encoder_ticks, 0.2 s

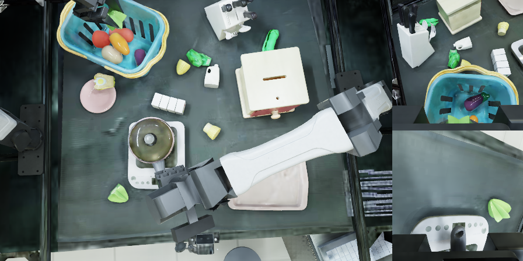R joints 16 138 120 -45 4 -82, -132 98 67, -8 45 -89, -15 88 46, 21. L joints 52 99 89 -60 37 70, 238 156 178, -20 -63 -75, -89 43 -13, 29. Camera -114 4 721, 13 -1 -99, -11 -99 -1
2227,3616,3412,1535,2094,1119,21,2638,3176,3059,1368,2472,2848,29

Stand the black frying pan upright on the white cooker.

2227,3616,3412,1535,2094,1119,50,2623,3185,3029,1403,2464,2879,0
